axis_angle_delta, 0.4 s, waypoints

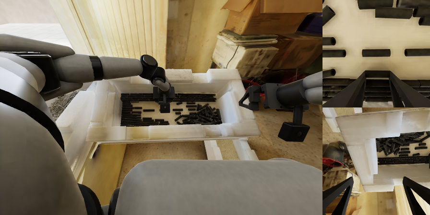R 325 -249 136, 56 3 -83, 1 100 5, 89. L 494 53 -19, 25 4 -97, -5 100 3, 40. Base. Camera 62 61 386, 70 0 -72, 1 -100 0

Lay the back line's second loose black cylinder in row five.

right position: 0.0 0.0 0.0
left position: 0.0 -0.2 0.1; rotation: -0.75 -0.65 -0.12 0.2; gripper: 3.8
base: 0.0 0.0 0.0
